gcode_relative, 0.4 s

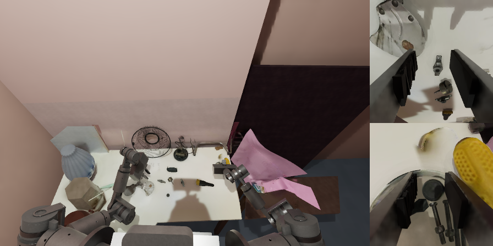R 600 -319 20, 71 1 -71, 0 -100 -1, 28. L 463 218 88, -6 -30 -95, 98 -21 0, 32. Camera -86 -64 1299, 65 2 -76, 3 -100 -1

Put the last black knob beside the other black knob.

T1 G91 G1 X0.1 Y0.4 Z0.6 A0.0 B0.0 C0.0 S15.9
T2 G91 G1 X0.0 Y0.0 Z0.0 A0.0 B0.0 C0.0 S31.8
